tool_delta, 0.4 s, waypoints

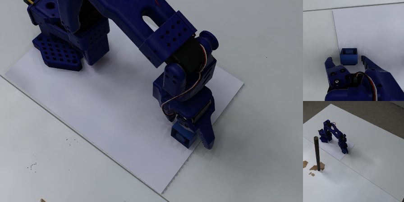R 43 507 221, -1 100 0, -75 -1 66, 56. Camera 531, 0 89 45, 100 0 0

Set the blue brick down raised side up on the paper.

R502497500500500499461
